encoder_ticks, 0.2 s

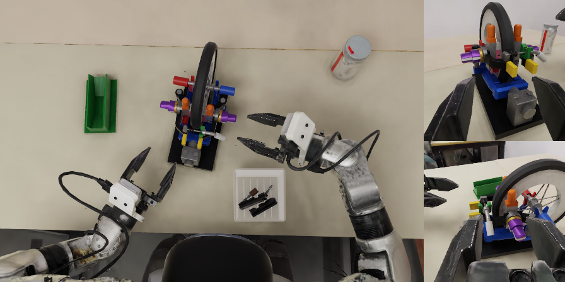R joints -29 -44 10 -12 42 24 49, 295 -46 152, 31 93 -20, 95 -32 -2, 39. L joints -14 75 -70 -21 -35 -48 34, 241 108 109, 88 -48 -1, -48 -88 1, 49. Camera 72 8 938, 25 1 -97, 5 -100 0
1722,1545,2165,1909,2523,2315,2601,39,1894,2904,1256,1809,1645,1502,2429,49

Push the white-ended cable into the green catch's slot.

done
